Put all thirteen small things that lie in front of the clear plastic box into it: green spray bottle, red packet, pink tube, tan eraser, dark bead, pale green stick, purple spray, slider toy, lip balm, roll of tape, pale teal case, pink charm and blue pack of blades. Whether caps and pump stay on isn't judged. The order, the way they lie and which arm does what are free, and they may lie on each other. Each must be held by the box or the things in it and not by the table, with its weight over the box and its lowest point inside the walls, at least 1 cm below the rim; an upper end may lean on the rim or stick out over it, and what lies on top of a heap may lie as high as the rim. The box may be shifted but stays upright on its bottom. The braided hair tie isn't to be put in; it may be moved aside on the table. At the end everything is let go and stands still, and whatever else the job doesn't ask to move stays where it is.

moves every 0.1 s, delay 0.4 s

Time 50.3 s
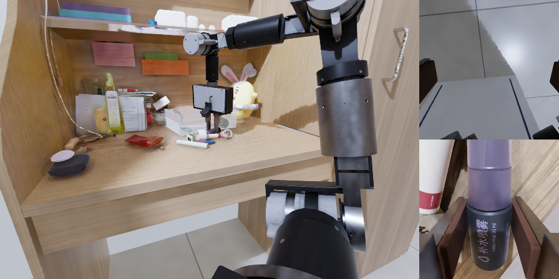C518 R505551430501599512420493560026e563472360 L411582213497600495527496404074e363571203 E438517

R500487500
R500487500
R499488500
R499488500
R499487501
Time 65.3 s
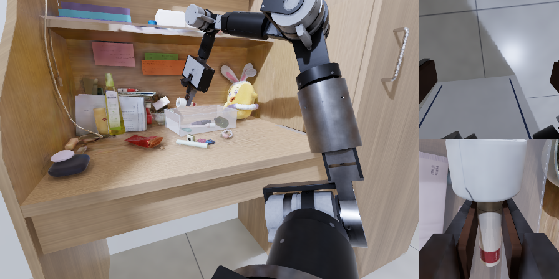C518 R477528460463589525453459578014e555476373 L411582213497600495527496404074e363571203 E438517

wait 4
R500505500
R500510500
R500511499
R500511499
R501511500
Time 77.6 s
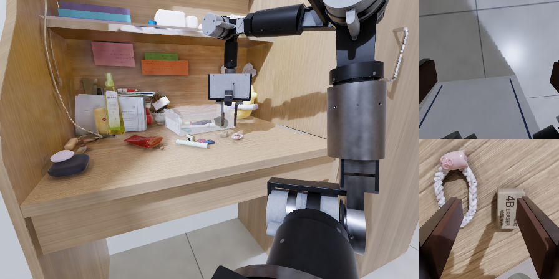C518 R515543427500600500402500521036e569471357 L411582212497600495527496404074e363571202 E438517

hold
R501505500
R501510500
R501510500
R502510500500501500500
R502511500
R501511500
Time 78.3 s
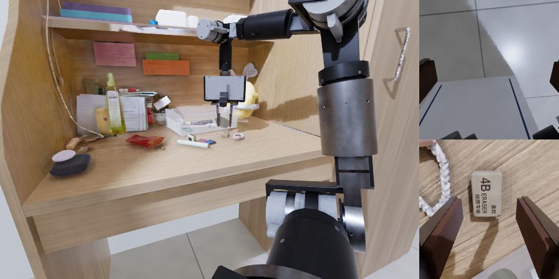C518 R515546428500600500402500521036e566472361 L411582213497600495527496404074e363571203 E438517

R500509500
R500508499
R501506500
R501503500
R500502500500501500494
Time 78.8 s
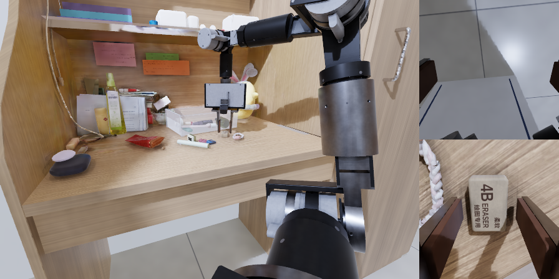C518 R516551428500600500402500522036e567472361 L411582213497600495527496404074e363571203 E438517

R500501500500501500494
R500500500500500500488
R500500500500500500488
R500500500500500500488
R500500500500500500489
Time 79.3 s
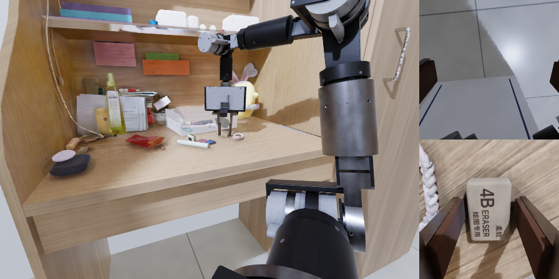C518 R516553428500600500403500522032e567472361 L411582213497600495527496404074e363571203 E438517

R500500500500500500490
R500500500500500500494
R500500500500500500494
R500494500500500500494
R500489500500500500504
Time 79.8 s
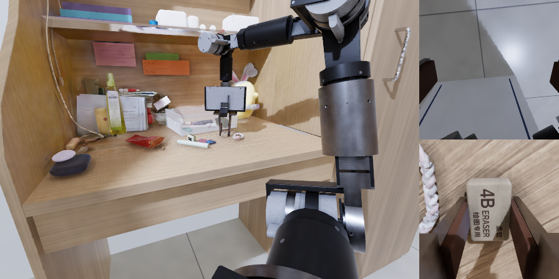C518 R516553428500600500403500522024e567472361 L411582213497600495527496404074e363571203 E438517

R500487500
R500487500
R499488500500498500500
R499488500500495500500
R500487501500495500500
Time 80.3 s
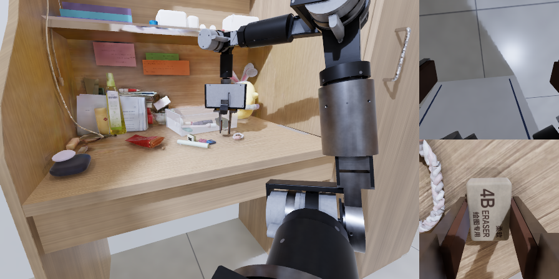C518 R516549428500600500403500523024e567472361 L411582213497600495527496404074e363571203 E438517

R500487501500495500500
R499488500500495500500
R499488500500495500500
R500487500500495500500
R500487500500495500500
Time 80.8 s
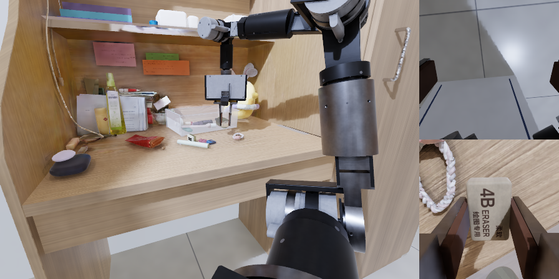C518 R516542428500600500401500515024e567472361 L411582213497600495527496404074e363571203 E438517

R499488501500494501500
R499488501500494501500
R500488500500495500500
R500488500501495500500
R500493500
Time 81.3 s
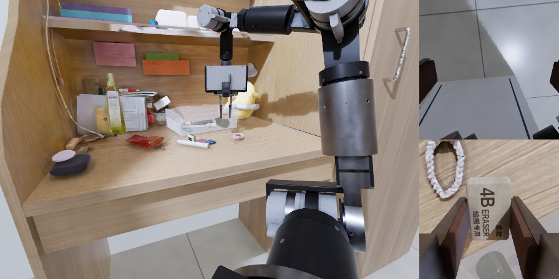C518 R516535428500600500400500505024e566472362 L411582213497600495527496404074e363571203 E438517

hold
hold
hold
R492499506501497500500e493501504
R474496521504490501500e478502513
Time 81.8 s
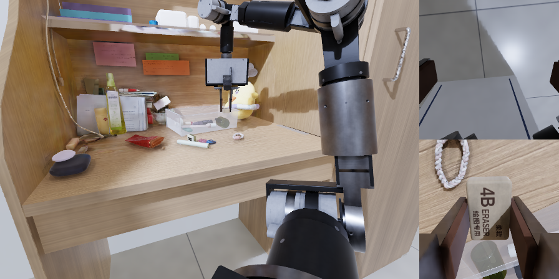C518 R516531428500600500400500498024e565473364 L411582213497600495527496404074e363571203 E438517

R455495535507483502500e464505520
R447497540509480502500e458508523
R452499536508481502500e463509520
R469500523505488501500e475507514
R489501509502496500500e490503505
R498501501
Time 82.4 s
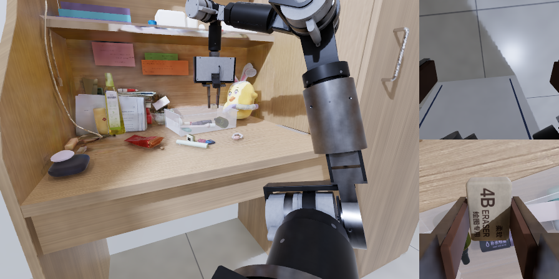C518 R499528442496599511403499475024e555474369 L411582213497600495527496404074e363571203 E438517

hold
hold
hold
R500505500
R500511500
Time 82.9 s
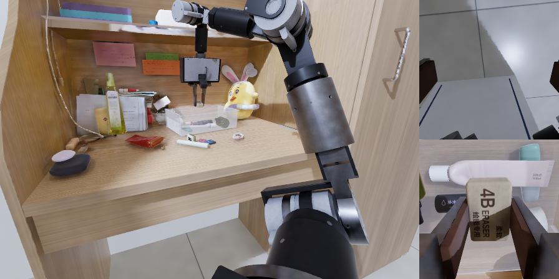C518 R492528448494599515407499464024e547476374 L411582213497600495527496404074e363571203 E438517

R501512500
R501511500
R501511500
R501512500
R500512500
R500511500
R501511500
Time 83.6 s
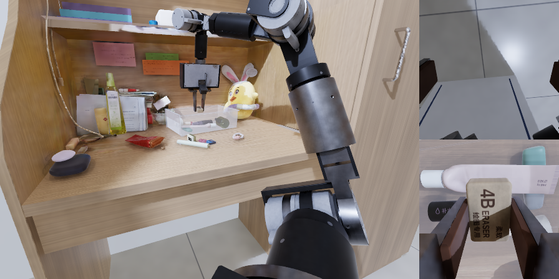C518 R491534448494599515407499464024e549476373 L411582213497600495527496404074e363571203 E438517

R501511500
R501511500
R500512500
R500510500
R501507500
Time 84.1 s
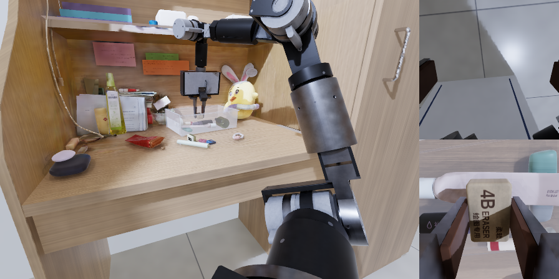C518 R491541448494599514407499464024e550476373 L411582213497600495527496404074e363571203 E438517

R501504500500501500514
R500501500500501500509
hold
hold
hold
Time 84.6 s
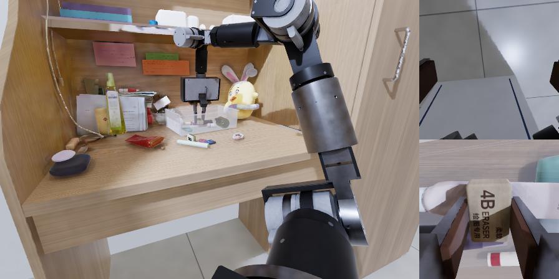C518 R492545448494599514407499464032e551476373 L411582213497600495527496404074e363571203 E438517

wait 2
R500494500
R500489500
R500488500500499500500
R500488500500498499500
R499488500500494499500
R499488500501490499500
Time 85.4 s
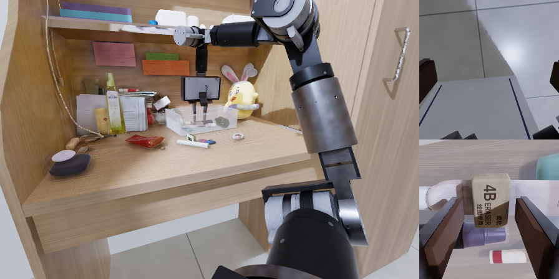C518 R492543448494599515406499465034e551476373 L411582213497600495527496404074e363571203 E438517

R500488500501490499495
R500488500501490499495
R500489501501489499495
R500488500500490498500
R499488500500490498500
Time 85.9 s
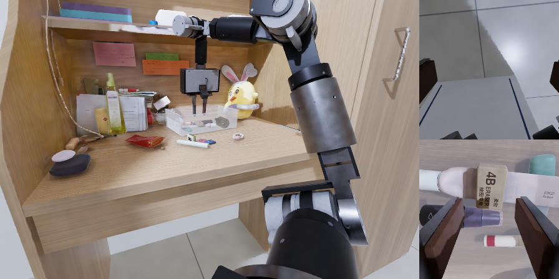C518 R492536448494599514412502453032e550476374 L411582213497600495527496404074e363571203 E438517

R499489501501490499500
R500488500501490499495
R500488500501490499495
R499494501500494499500
hold
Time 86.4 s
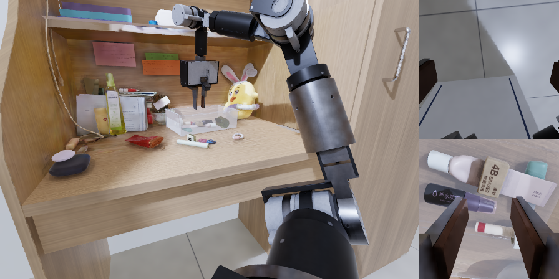C518 R492529448494599515423505436029e549477376 L411582213497600495527496404074e363571203 E438517

hold
hold
hold
R495502487499497500500e502498495
R482507455496490499500e504493485
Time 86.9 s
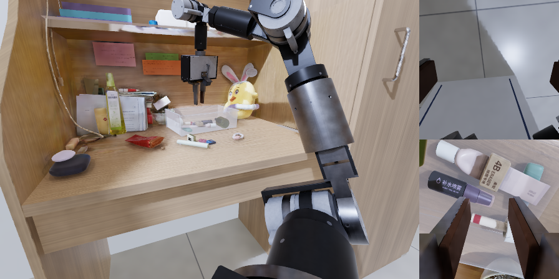C518 R492526448494599514429506430025e548477375 L411582213497600495527496404074e363571203 E438517

R473512422493482497500e506490475
R477514406492479495500e507489470
R487514414494481494500e507490471
R495510444497487496500e505494480
R499503479499495498500e502498492
R501500497
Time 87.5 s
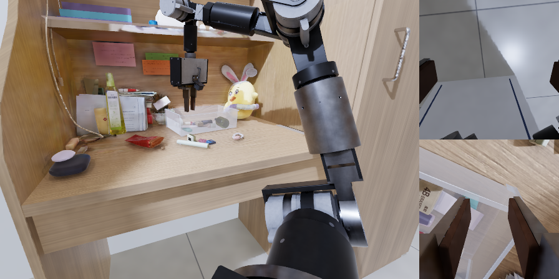C518 R481532418496600503448501415025e550474369 L411582213497600495527496404074e363571203 E438517

hold
hold
hold
R500505500
R500510500
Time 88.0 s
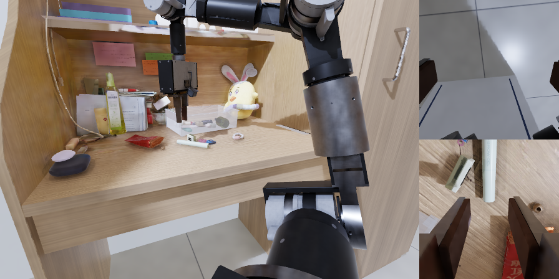C518 R480534404500600500458500409025e552472362 L411582213497600495527496404074e363571203 E438517

R501512500
R501512500500501500500
R502512500
R502512500
R501512500
R501512500
R501511500500501500500
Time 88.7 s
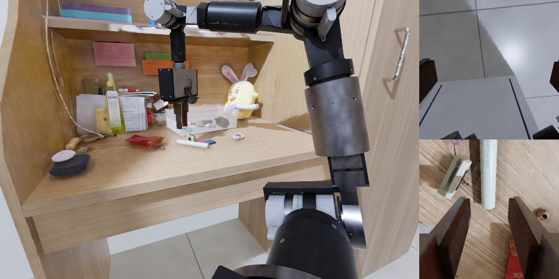C518 R480540404500600500458500409025e553472362 L411582213497600495527496404074e363571203 E438517

R501511500
R501512500
R501512500
R501510500
R500508500
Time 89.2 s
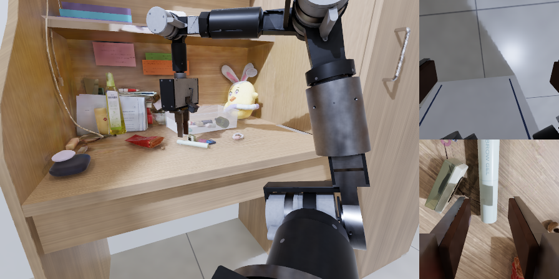C518 R480547404500600500457500410025e554472363 L411582213497600495527496404074e363571203 E438517

R500506501
R501504501
R501502500500500500494
R500500500500500500494
R500500500500501500488
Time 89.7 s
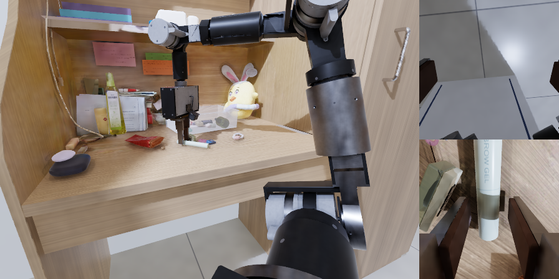C518 R480552404500600500457500410025e554473363 L411582213497600495527496404074e363571203 E438517

R500500500500501500489
R500500500500500500494
R500500500500500500495
R500500500500500500495
R500495500500500500504
